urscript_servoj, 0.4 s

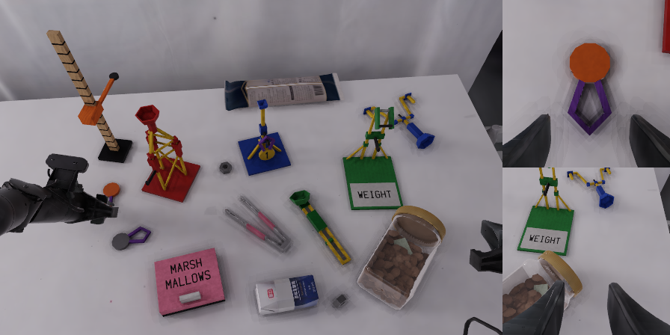R joints -34 45 -30 46 47 -65, 232 -329 205, 79 4 -62, 5 -100 0, 31. L joints 9 108 -55 -46 20 62, 406 330 33, 48 -13 -87, -24 -97 1, 53. Camera 3 5 707, 58 1 -82, -4 -100 -4
servoj([-0.6008, 0.7826, -0.5185, 0.8089, 0.8285, -1.1310]) # right
rq_move(180) # right
servoj([0.1536, 1.8878, -0.9605, -0.8098, 0.3569, 1.0886]) # left
rq_move(126) # left

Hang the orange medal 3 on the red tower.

rq_move(179) # right
servoj([0.1370, 1.9372, -0.9845, -0.8781, 0.3258, 1.1581]) # left
rq_move(124) # left
